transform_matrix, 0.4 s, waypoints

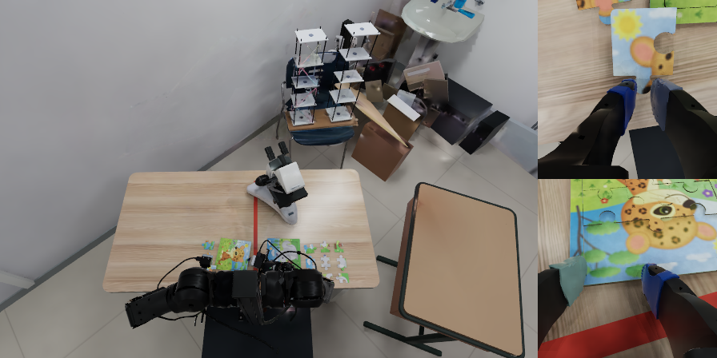R 179 41 15, 25 84 -49, 96 -28 1, 40. L 128 200 38, 35 -7 -93, -18 -98 0, 11. Camera -155 -47 1329, 51 -1 -86, 0 -100 1
right matrix: 0.126 0.960 0.249 0.179 0.473 -0.279 0.836 0.041 0.872 0.012 -0.489 0.015; gripper: 0.040
left matrix: 0.918 -0.183 0.352 0.128 -0.171 -0.983 -0.067 0.200 0.358 0.002 -0.934 0.038; gripper: 0.011

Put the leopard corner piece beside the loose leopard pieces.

right matrix: 0.148 0.964 0.221 0.168 0.550 -0.266 0.792 0.023 0.822 0.004 -0.570 -0.006
left matrix: 0.937 -0.059 0.344 0.111 -0.054 -0.998 -0.024 0.212 0.345 0.004 -0.939 0.028; gripper: 0.005
